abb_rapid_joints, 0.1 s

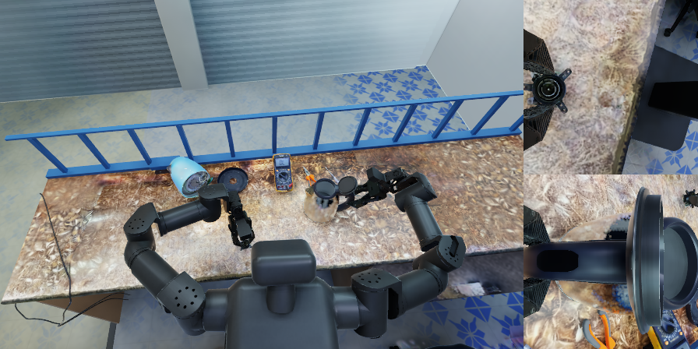R joints -45 -62 42 -73 -23 2 82, 482 -335 98, 4 67 -74, 100 -7 0, 30. L joints -81 50 -97 -109 1 -13 -80, 320 125 40, -29 -10 -95, -33 94 0, 33. Camera -121 29 1226, 56 1 -83, -2 -100 -3
T_ROB_R: MoveAbsJ [-45.4,-62.3,42.4,-73.5,-22.9,2.2,82.1], vmax, fine, tool0;
T_ROB_R: g_MoveTo 30.5;
T_ROB_L: MoveAbsJ [-81.1,49.9,-97.4,-108.9,0.9,-12.6,-80.0], vmax, fine, tool0;
T_ROB_L: g_MoveTo 33.5;

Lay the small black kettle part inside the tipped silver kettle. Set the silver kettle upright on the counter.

T_ROB_R: MoveAbsJ [-47.5,-64.5,41.4,-80.8,-24.5,8.9,81.9], vmax, fine, tool0;
T_ROB_R: g_MoveTo 0.0;
T_ROB_L: MoveAbsJ [-82.3,50.8,-94.4,-105.4,8.0,-12.3,-80.1], vmax, fine, tool0;
T_ROB_L: g_MoveTo 0.3;
